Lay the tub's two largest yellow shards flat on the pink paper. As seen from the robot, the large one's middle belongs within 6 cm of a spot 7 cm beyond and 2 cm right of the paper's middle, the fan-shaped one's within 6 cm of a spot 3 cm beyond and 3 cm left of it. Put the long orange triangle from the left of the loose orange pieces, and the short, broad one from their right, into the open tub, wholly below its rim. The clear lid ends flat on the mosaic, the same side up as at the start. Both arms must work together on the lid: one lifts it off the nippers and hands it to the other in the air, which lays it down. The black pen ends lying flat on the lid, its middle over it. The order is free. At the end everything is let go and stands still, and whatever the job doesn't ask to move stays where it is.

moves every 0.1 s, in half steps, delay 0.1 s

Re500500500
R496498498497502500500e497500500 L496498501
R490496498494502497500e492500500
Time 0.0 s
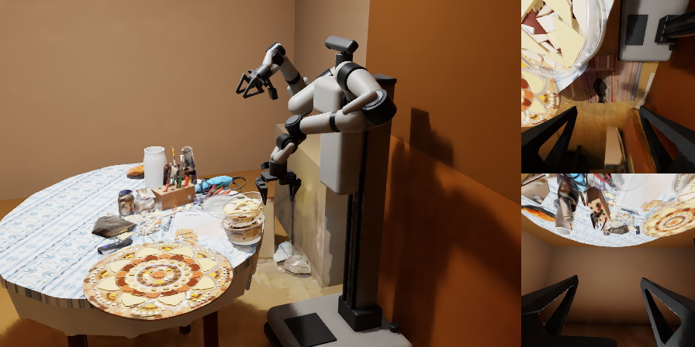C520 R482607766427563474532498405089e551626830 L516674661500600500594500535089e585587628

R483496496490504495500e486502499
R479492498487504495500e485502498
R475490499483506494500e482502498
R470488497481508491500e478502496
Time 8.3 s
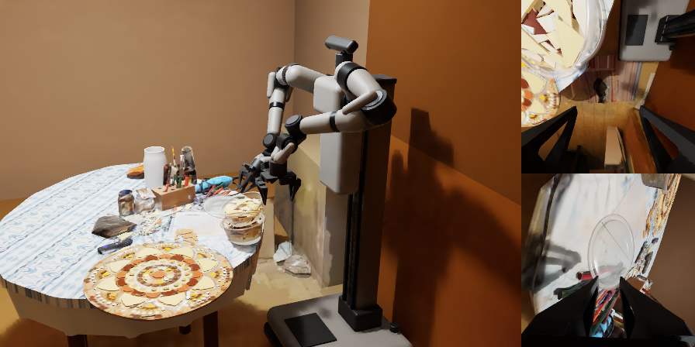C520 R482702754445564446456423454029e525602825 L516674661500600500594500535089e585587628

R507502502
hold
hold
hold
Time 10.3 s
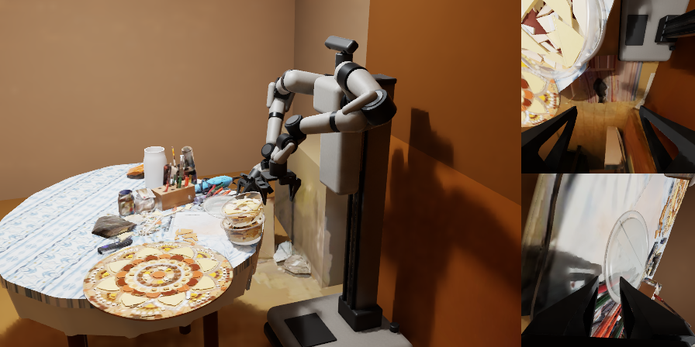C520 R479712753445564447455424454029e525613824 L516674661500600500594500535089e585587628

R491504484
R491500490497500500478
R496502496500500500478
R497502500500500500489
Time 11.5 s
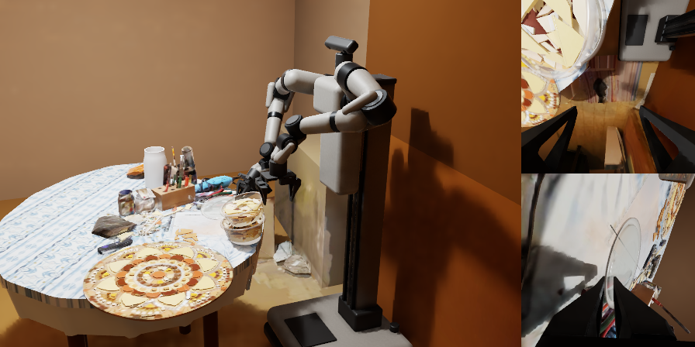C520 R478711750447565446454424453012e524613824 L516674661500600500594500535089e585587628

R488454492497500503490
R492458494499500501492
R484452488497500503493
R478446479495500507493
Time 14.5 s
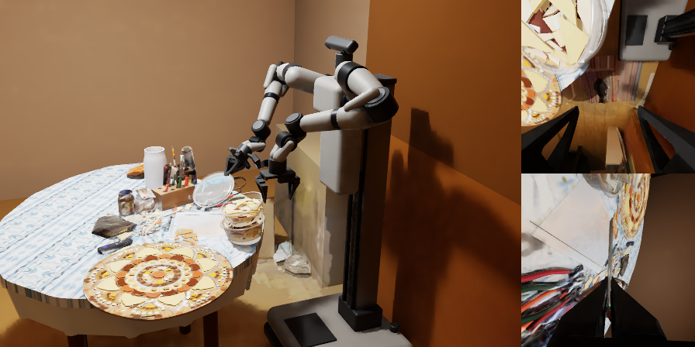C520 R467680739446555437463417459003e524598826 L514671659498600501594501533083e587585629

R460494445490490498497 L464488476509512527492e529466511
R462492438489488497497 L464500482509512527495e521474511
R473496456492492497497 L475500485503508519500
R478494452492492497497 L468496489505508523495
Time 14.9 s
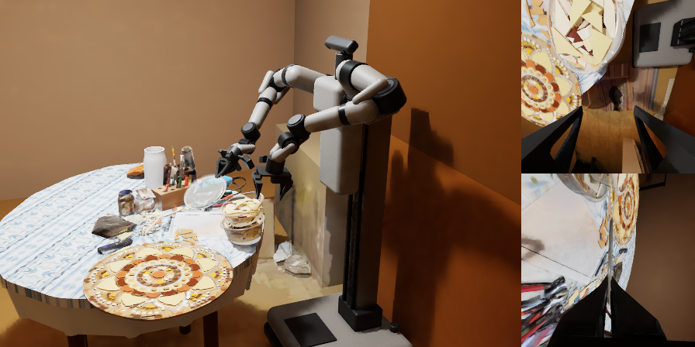C520 R460678729451551430465414462003e520605823 L507669656482598508595516525073e592580630

R474496442490490495497 L458500490509512527495
R474494454492492500497 L471502483506508519500
R481490447490492498497 L474506486506508519495
R481494438490490495497 L459502488509512527495
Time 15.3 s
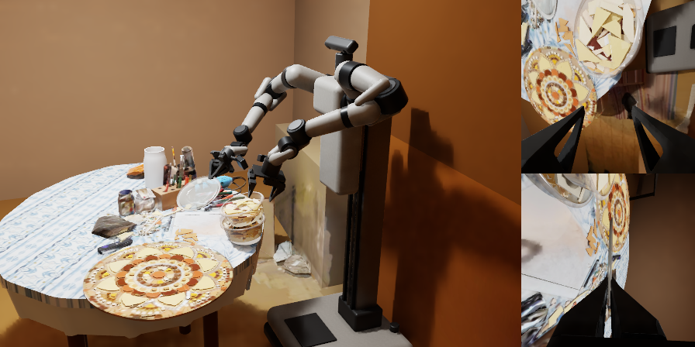C520 R455677720455547424466412466003e517612820 L500668655467593515593530519067e592580630

R481492450492492497497 L469504485505506520500
R488490443490490498497 L472508488506508519495
R487496436490490498497 L459502494509514527495
R487496447493492498497 L468504486505508520500
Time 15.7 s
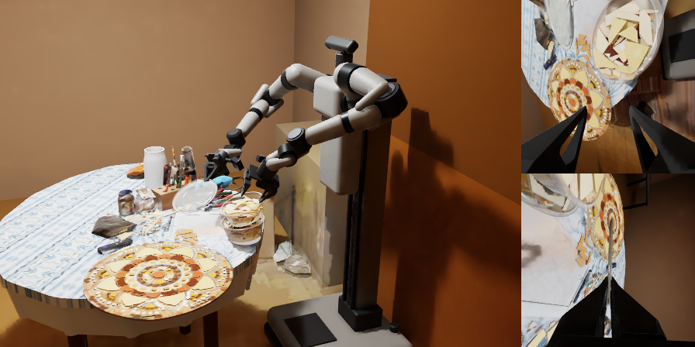C520 R451675710461542418466411470003e514619815 L492668654453585523588545514059e592583629

R497488440490490498497 L471508495506508519495
R493490433490488498497 L458502498509514527495
R492496447493492498497 L466504493506510521500
R502490441492490500497 L471508495506510519495
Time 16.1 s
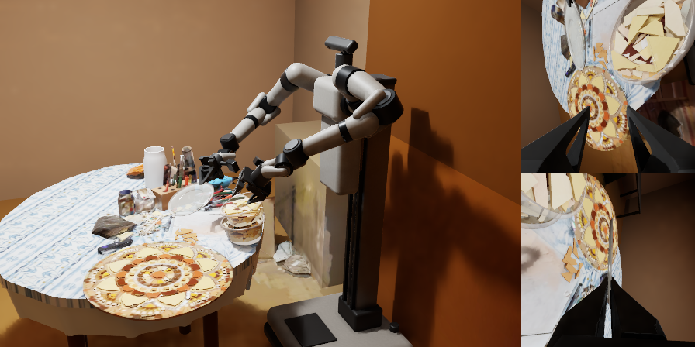C520 R449674698466537413466409475003e511626808 L484668652442576530581558510052e589587628

R501492436492490500497 L460502498509512524495e472530496
R499494446494492500497 L465502494508508520500
R503492451494492500497 L469504499508510520489
R500494456496492501497 L465500503509514524489
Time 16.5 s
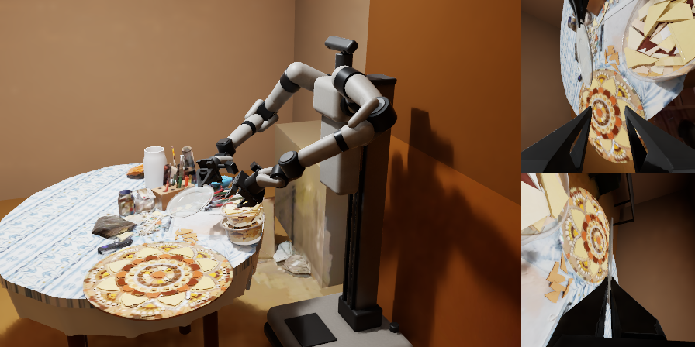C520 R449672688472531409467408479003e508631801 L478668650434565538572569508044e585593627

R497500465497494500497 L468506497508510520495
R504496469 L477508499506508516500
R501498480 L479504501505508514500
R499502487500498500497 L480504499504506513500
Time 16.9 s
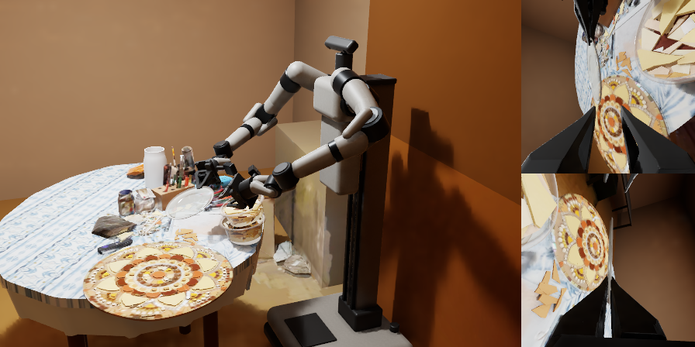C520 R449671682474529408467408481003e507634796 L471668650429553546562578506036e580600627

R499504490 L484502501504506510500
R500504492 L487502501505504509500
R502502493 L490502498504502507500
R502504496 L493502498503502506500
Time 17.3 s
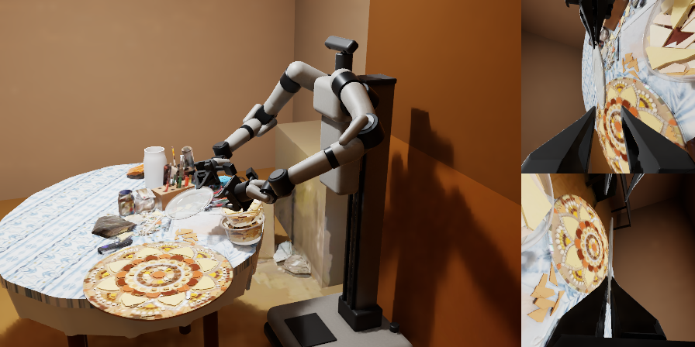C520 R449671681475528407466408481003e507634795 L468668650427547549557582506036e577604627

R500504497 L492502500503504506500
R500504497 L490500498502504509500
L493502498503502506500
L499504501
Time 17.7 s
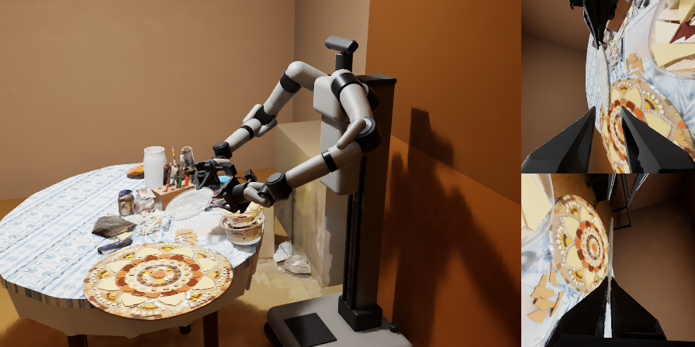C520 R449671680475528407467408481003e507634794 L466668650426543551553585506036e576607627

hold
hold
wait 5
L496504504503498506500
L491508508505496514500
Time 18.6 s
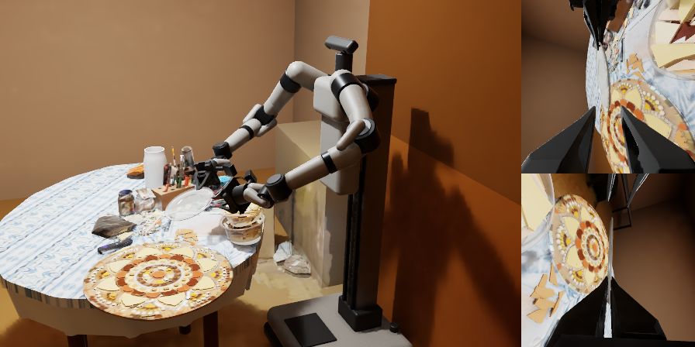C520 R449671680475529407467408480003e507634794 L466668650425541552552585507036e575608628

L484518515509494522500
L482524516512492525500
L487520512509492516500
L490516512508494512500e504552510
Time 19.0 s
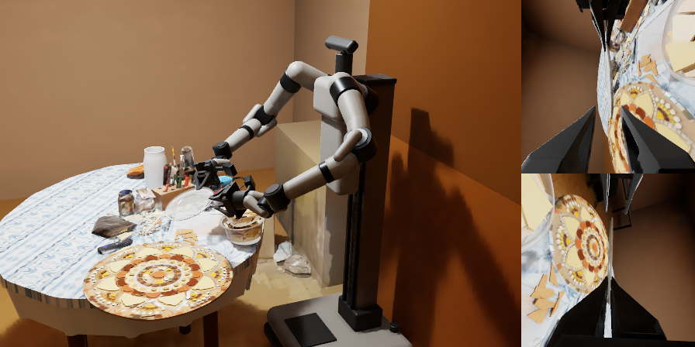C520 R449671680475529407467408480003e507634794 L463671652418526551538591514036e574616629

L486510505507494513500e507556513
L490510509505496512500
L495518521
L492508512
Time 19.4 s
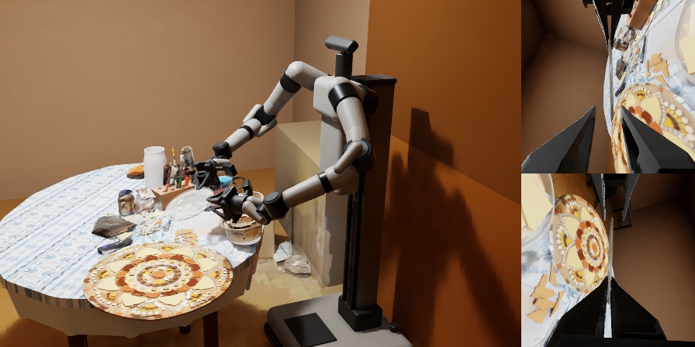C520 R449671680475529407467408480003e507634794 L461672653415518549530594518036e574624631

L490504507e507526507
L490504507e510530507
L492506512
L496516520
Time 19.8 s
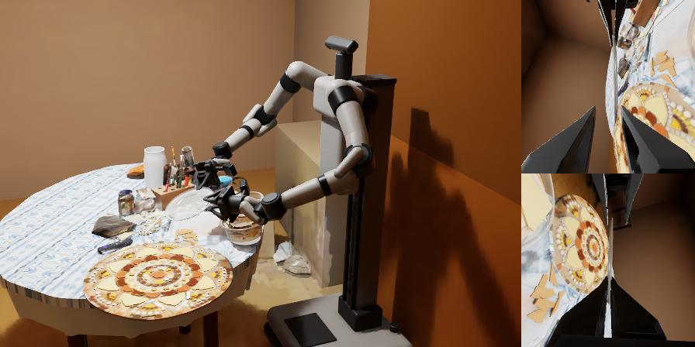C520 R449671680475529407467408480003e507634794 L458671653414516548528594518036e574628632

L497506511500502497465
L500504506500500497464e506510503
L500504500500500497479e506508503
hold
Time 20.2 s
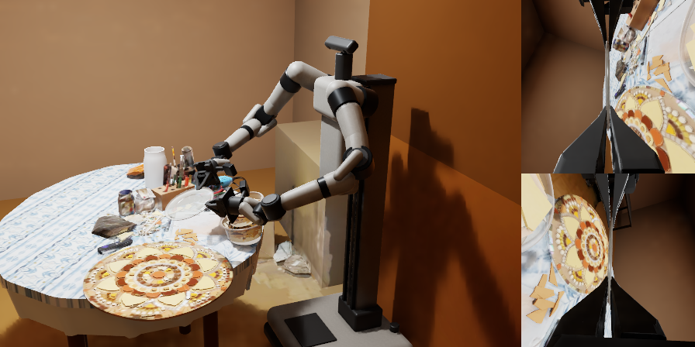C520 R449671680475529407467408480003e507634794 L458673655414517549530594519003e574630633

hold
hold
L501502504
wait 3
R500500500500498500519
R500500500499498501519
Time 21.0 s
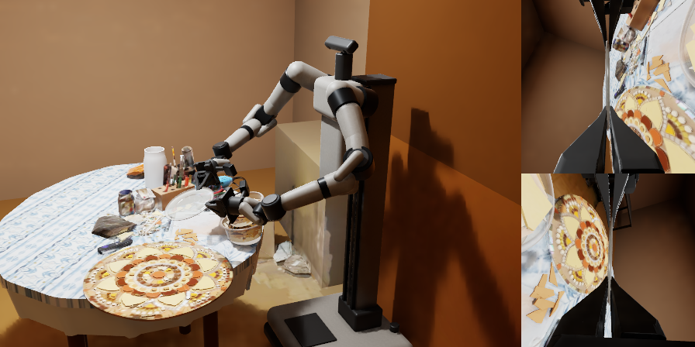C520 R449671680475529407467408480004e507634794 L458673655415518549530593519003e575631633

R500498500499500501514
R500496500
hold
hold
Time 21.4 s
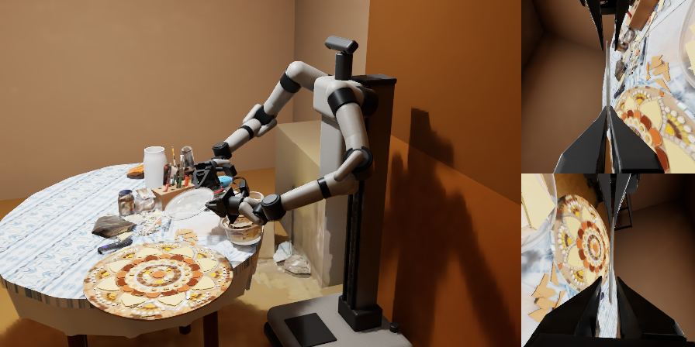C520 R449672680476529407467408480020e507634794 L458673655415518549530593519003e575631633

hold
hold
hold
R505494517
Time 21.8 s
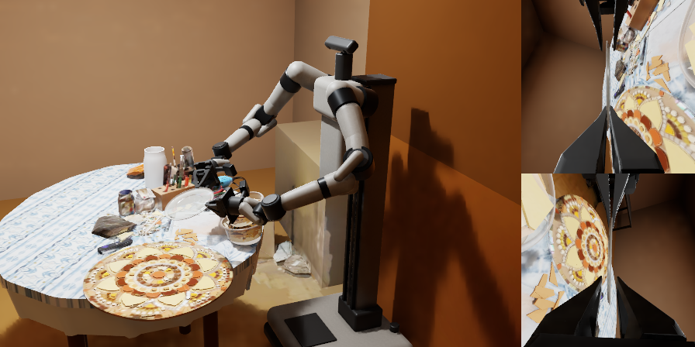C520 R449671680476528407467408480020e507634795 L458673655415518549530593519003e575631633

R510488534
R502500555505504493500 L499502496497500500498
R495514565509510486500 L496504493494500500498
R482528552514516477500 L494508484490500498498e503516506
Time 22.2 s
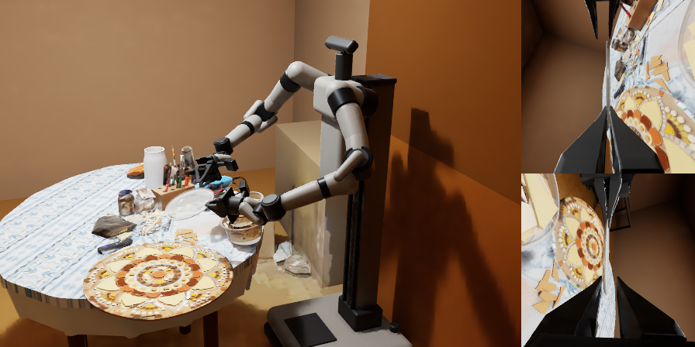C520 R449668687475529408466408481020e508631799 L458674655415518549530594518003e575631633

R476538536517518471500 L491512478489498497498e501518507
R471542527518520470500 L488514473486498497498
R468540527518520470500 L490522480485500495498
R468538527517520468500 L486520470483500494498
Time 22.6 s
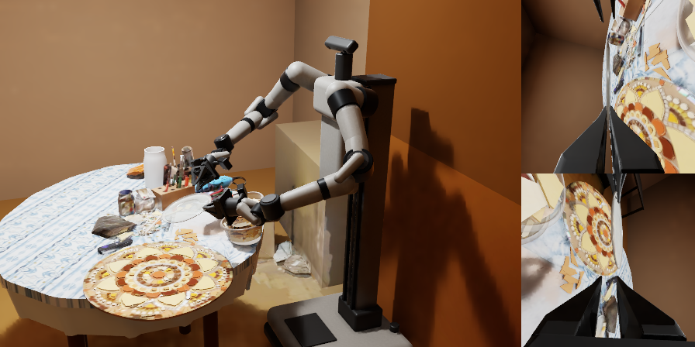C520 R444675694470543415447418477020e508628803 L456676651415524547532594509003e574632634

R466540528517520468500 L483512467482500495498
R465540527518520470500 L479510465479498498498
R464534523517520471500 L481514468479498498498
R465530521514520471500 L484520471480498496498
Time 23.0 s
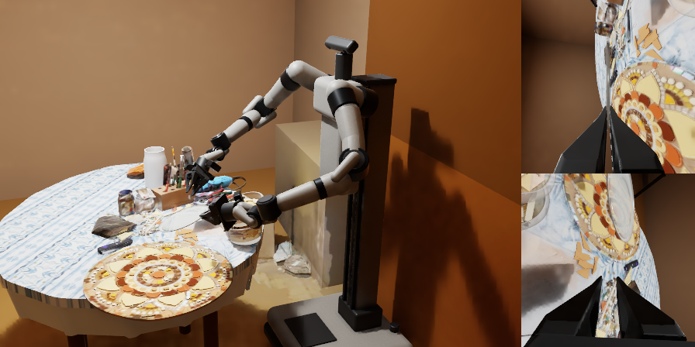C520 R437683700469560426428435477020e506627801 L454680646416533543535594496003e571632635

R467534523515520469500 L486520473482498495498
R468536524517520468500 L487518477486498497498
R468532521515520469500 L488516478487498498498
R467530520514520471500 L490524480494498500498
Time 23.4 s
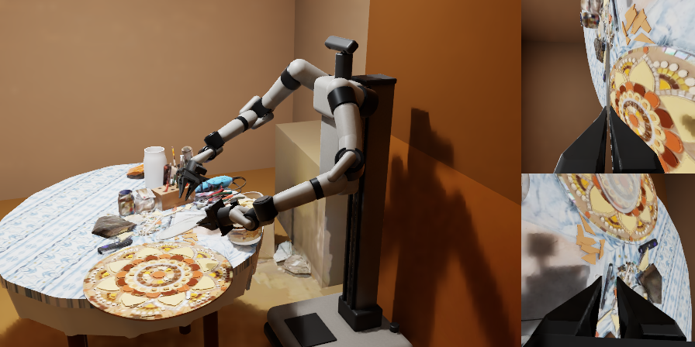C520 R430690705472574439413453482020e504627796 L452685642417541539538591485003e567632636

R468532519514520468500 L489528483
R472532517514518468500 L492528491
R475528512512518472500 L492524500
R486516502506510483500 L494512500e489520515
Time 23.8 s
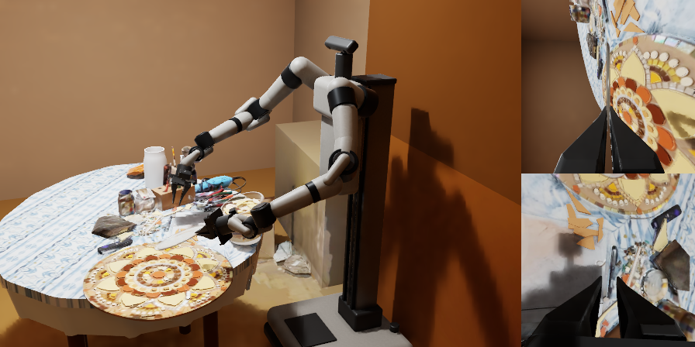C520 R423698711481585451404473492020e500627788 L451691639417542537539591483003e563634638

R493516498503504492500 L494504497e497518511
R493524504503502494500 L497506500
R494526505505502493500 L501514507
R497516500502500493500 L503514503
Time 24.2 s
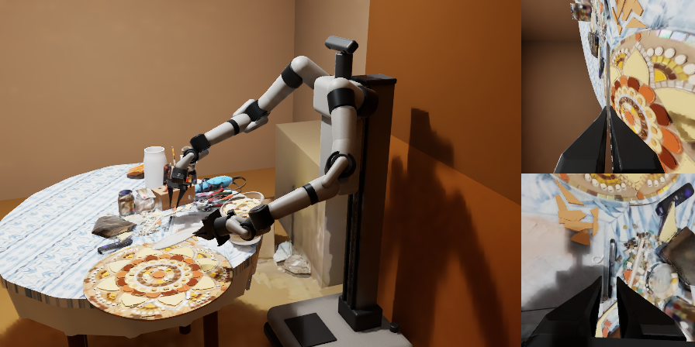C520 R421702712483588455402479496020e499628782 L449691638416541537537591482003e562636640

R499510493 L503508497
R497508494
R500512497 Le505514506
R501514499 Le505514506
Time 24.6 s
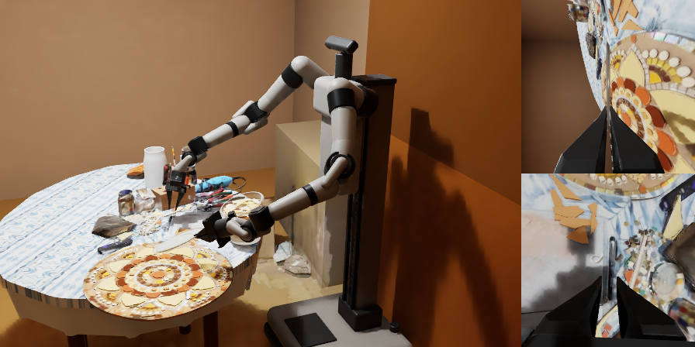C520 R420704712485588455402481496020e498628780 L450693638417541537538591483003e561637641

R501514499 L503506503
R501514499 L501504507
R504514499
R506510500
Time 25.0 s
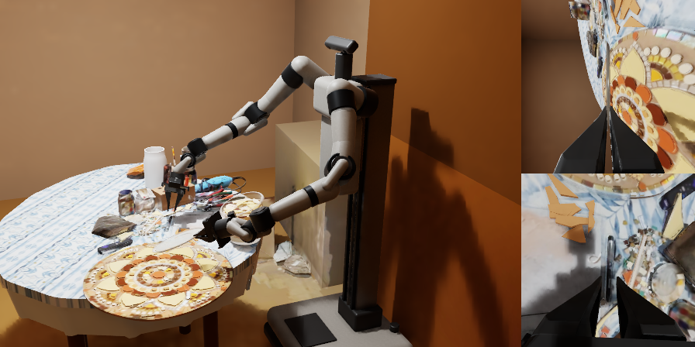C520 R419705712484588455402480496020e498629778 L450693637416541536537591483003e562638641

R507508499
R506508500
R506508500
R506508500 L499498496
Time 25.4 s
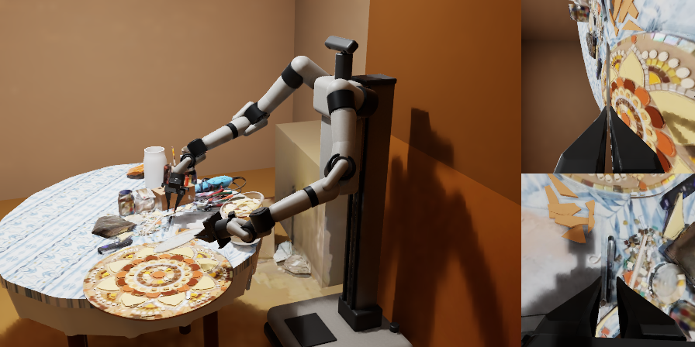C520 R419706712484588455402481496020e498629778 L450693638417541537538591483003e562639642

R506506500
R503502500
hold
hold
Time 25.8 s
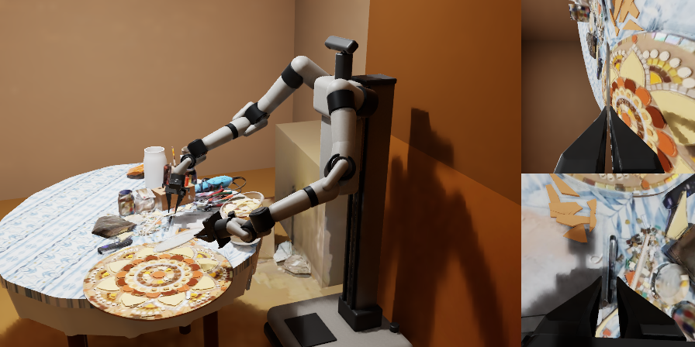C520 R419706712485588455402481495020e498629777 L450693638417541537537591483003e562639642

R497514500 L500508497
R492530500500502500500 L500518500
R493534498 L500524500
R496528493 L499520501
R496516490 L497514500497500497514
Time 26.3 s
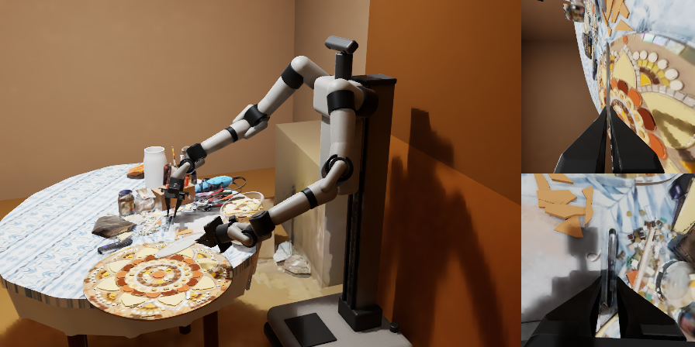C520 R418712712485588456402482496020e498630773 L451698638417542537539591483003e560640643

R496510493 L497514500495500491510e497508506
R497508497 L500520497493500487514e500506506
R497508500 L500516500495500488506
R497508500499502501493 L505524506495500486510
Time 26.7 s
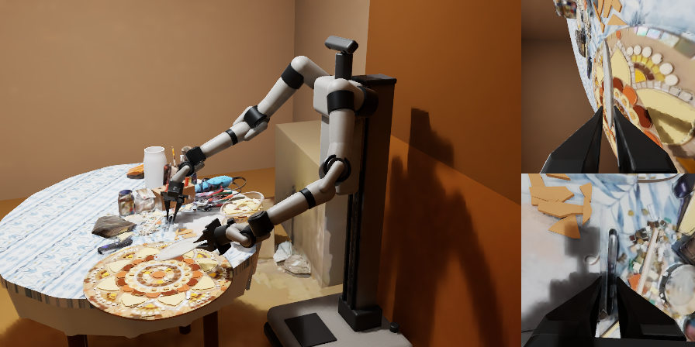C520 R418714712486588455402482496020e498631770 L450700637420548535544588480016e558640644

R499506499499502501493 L504522499495500486507
R499504499 L503524500493500487500
R494504500 L507532499492500486500
R496504501 L503530503492502486500
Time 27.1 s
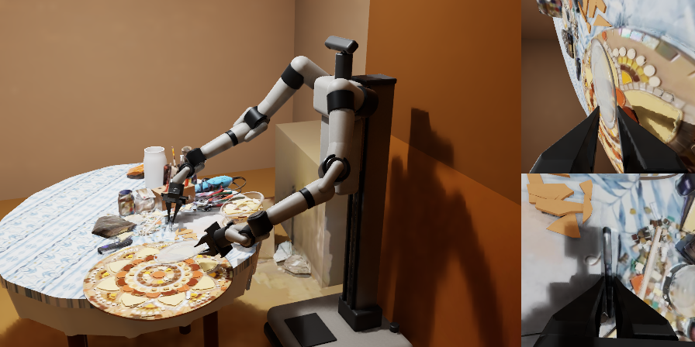C520 R418715712486588455402482496013e498631769 L451705637425557533552582477024e558640645

R499502499 L503528500492500486500
R499502499501500501487 L500522500493500487500
R500504500501500501487 L500522503493500487500
R501504499501500501491 L506512497498500491500
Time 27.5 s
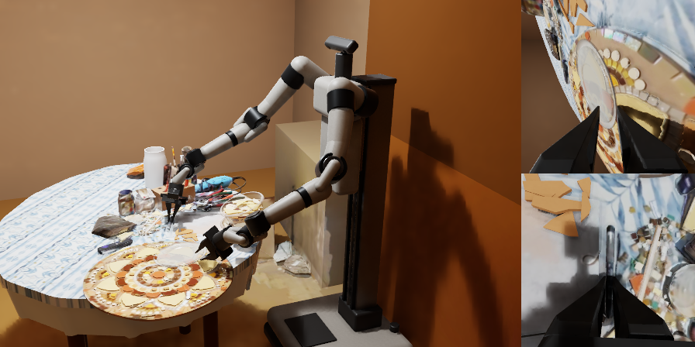C520 R418716712485588455402482496009e498632768 L452710637430565531559576474024e556639645

R499502501501500501491 L513504496
R499502501501500501491 L519504491
L523504487
R501486499 L526502487
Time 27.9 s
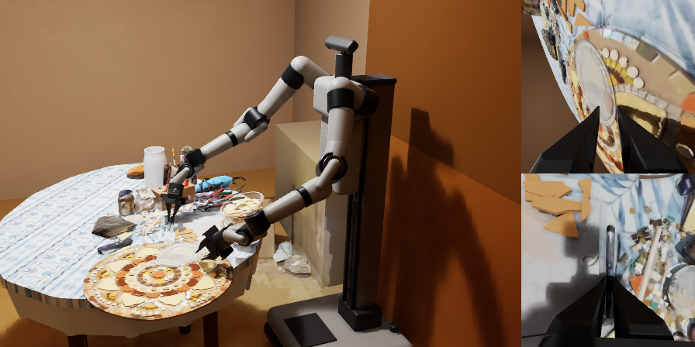C520 R418716711485588455402482496009e498631768 L453710636431566531560575473024e556639645

R504470499 L526498487
R504444496 L522476477
R500428503 L522462471
R496434504 L522464471
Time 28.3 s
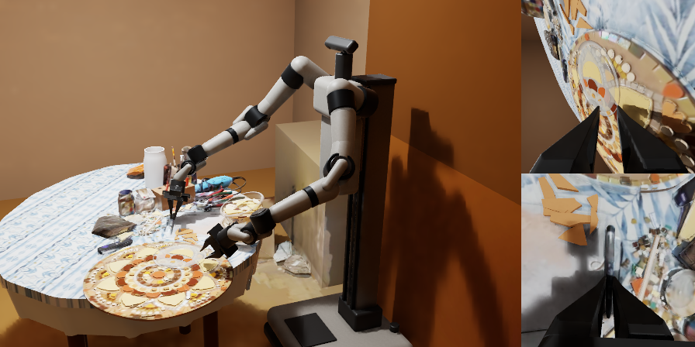C520 R420710710486588455402482496009e498631773 L457706634432566531560575474024e562638641

R493444501 L519474477
R500472500 L515494489
R503490500 L510506496
R503496500 L507510502
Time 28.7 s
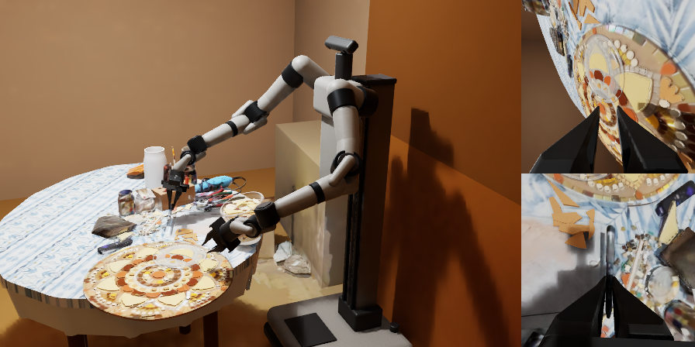C520 R419702710484588455402481496009e498628778 L459700630431566530560575473024e566635637

R501494501 L507510502
R500494500 L506508500
R501494499 L506508500
R500496497 L504504499
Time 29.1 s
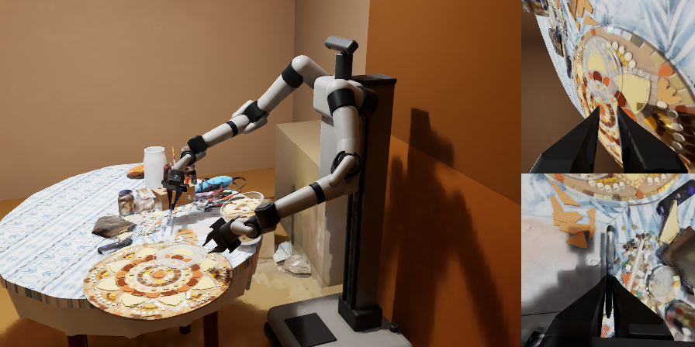C520 R420702710485588456402481496009e498628778 L459700630432566530561575473024e566635637

R499496499
hold
hold
hold
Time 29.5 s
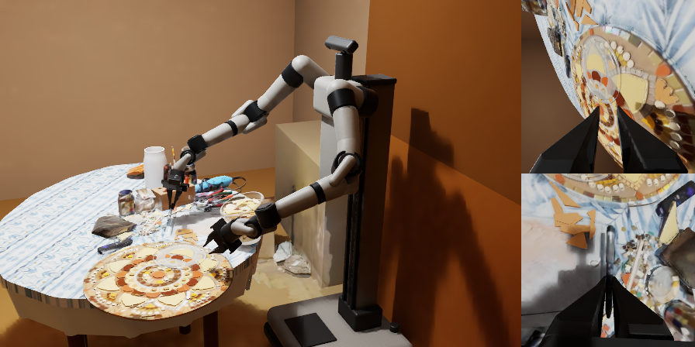C520 R419702710485588455402481496009e498627778 L460701630432567530561574473024e568635637

hold
R506498483497498503491 L516492491499496499500
R514500468497496506491 L533484483499494499500
R522500447497494508491 L555478471499492499505
R528506442500494508491 L567480463497490497505
R530508435498494510491 L569480463497490494500
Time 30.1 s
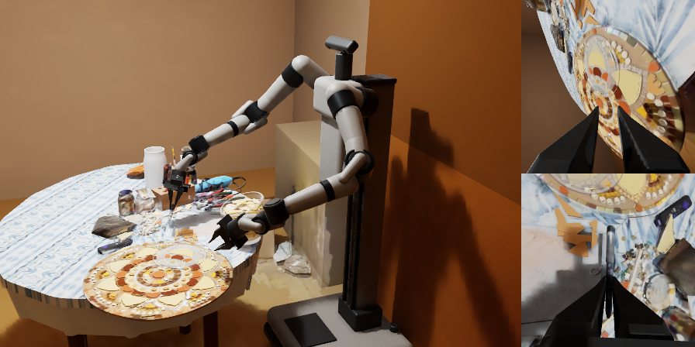C520 R422701704483587454403478494009e498628777 L466696628430566527562575476027e576632633

R528504433498494513491 L568478465499490496500
R528504436500494511491 L567474466497490497500
R530504435500492511491 L565472464497490497500
R519504455498494507491 L544480473497494500500
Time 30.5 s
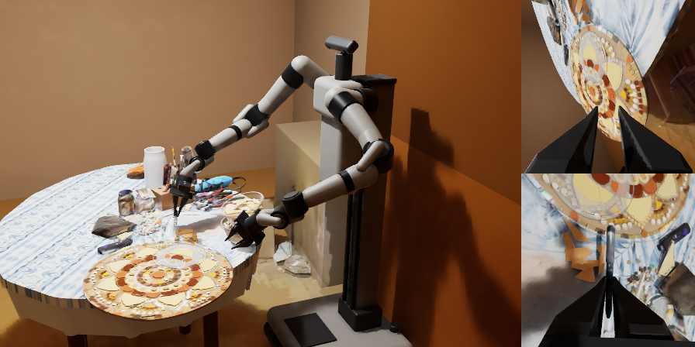C520 R427701691479585452405471489009e499630773 L479692622431569522566573480028e588622628

R520504454498496507491 L544478471497492500512
R522504447500496511491 L549472474500490500512
R530506435498492513491 L564468466499490499507
R525506450498494507491 L545478469497494500500
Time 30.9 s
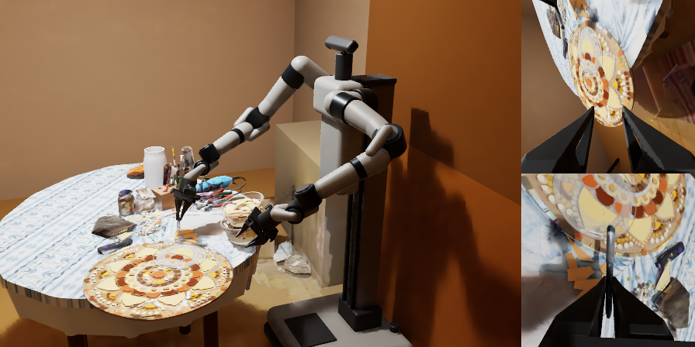C520 R431700681476584451407465486009e499632768 L489687617430569518567572484039e594609625

R517504457498496507491 L543478476497494500500
R518504451500496511491 L549472477500492500500
R528508439500494511491 L564470466497490497500
R526504449498494507491 L539474469497492500500
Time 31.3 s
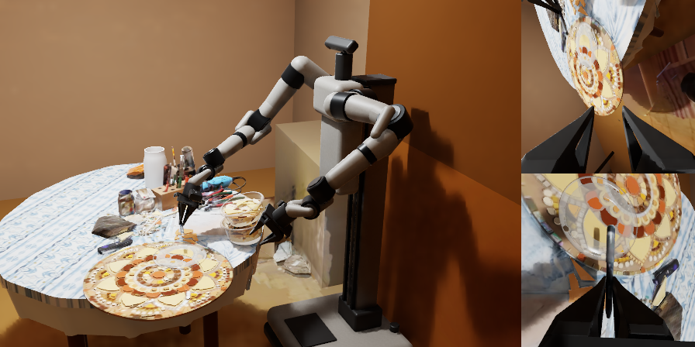C520 R435700671473582449410460482009e500633763 L500683613430570514569571488040e596596625

R522504453498494507491 L536470477499494501500
R519504447500494511491 L542462478500492503500
R527508437498494513491 L557464467497492500500
R534516433495492510491 L542462469496494501500
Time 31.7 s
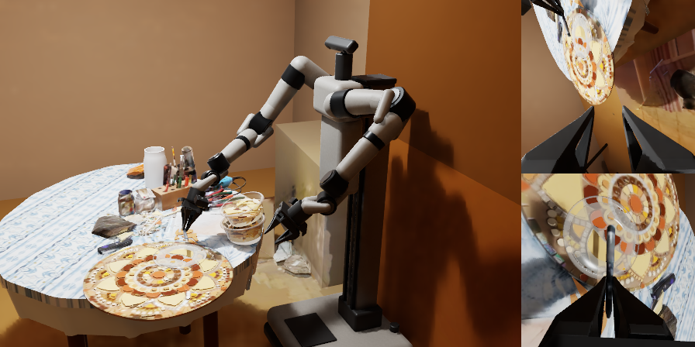C520 R439701662471580448413455479009e502634756 L510679607431571509571570492040e597584627

R529532446497492508491 L532468479499494501500
R517550477 L516480494
R507552493 L500488500
R497534500 L493490504
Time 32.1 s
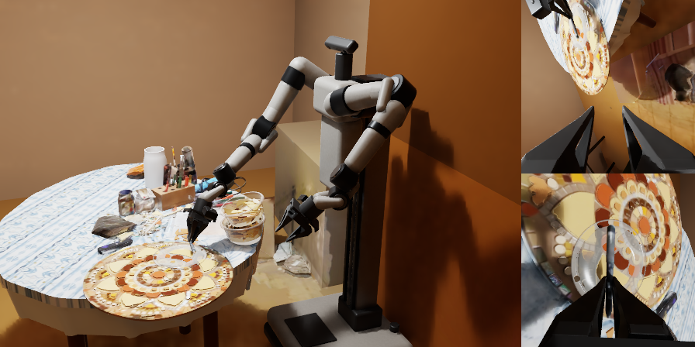C520 R444707653470578445416451476009e505635747 L516675603431572504572569494040e598577629

R496522498 L493492504
R496510490 L493492504e510506502
R493508490 L493492504e510506502
R499506496499500501514 L492494500
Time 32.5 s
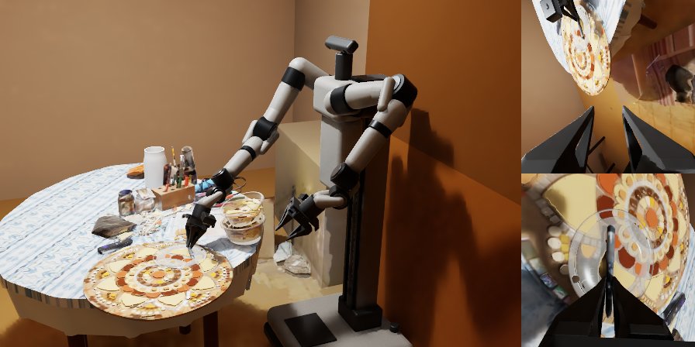C520 R442712653470578446416451476009e506635743 L516675604430572505571570495040e598577629

R502500496499500501505 L496496498
R503496497499500501510
R504496499
R503482503499502501506
